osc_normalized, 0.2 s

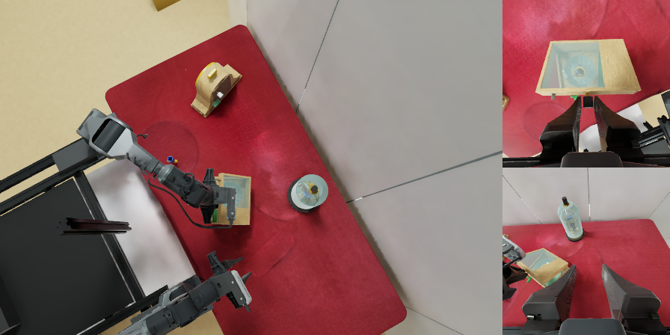R 213 -302 258, 75 4 -66, 2 -100 -4, 41. L 229 -76 152, 14 -5 -99, -50 -87 -2, 21. Camera 283 -223 1397, 8 14 -99, 88 -48 0

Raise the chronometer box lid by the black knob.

[0.000, 0.000, 0.000, 0.000, 0.000, 0.000, 0.15, 0.000, 0.000, 0.000, -0.001, 0.002, 0.008, 0.49]
